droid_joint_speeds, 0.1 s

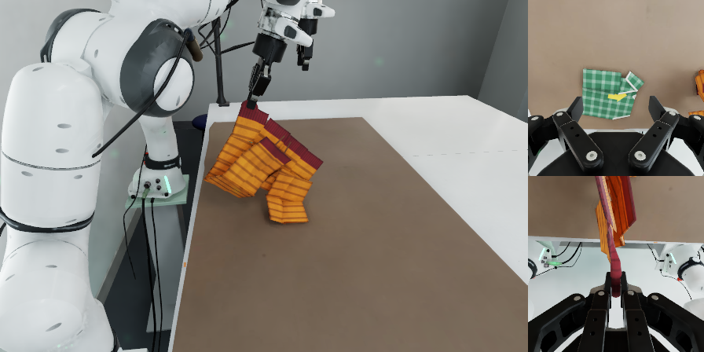R joints 20 18 34 -70 3 69 51, 327 32 338, -34 -9 -93, 9 -99 7, 12. L joints -1 -5 -2 -95 -1 89 0, 526 411 342, -4 -1 -100, 1 -100 1, 88. Camera 297 -800 595, 7 87 -49, 100 -8 0

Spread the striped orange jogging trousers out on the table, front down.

[0.18, 0.14, 0.13, 0.49, -0.20, -0.65, -0.42, 1.00, 0.00, 0.00, 0.00, 0.00, 0.00, 0.00, 0.00, 0.00]
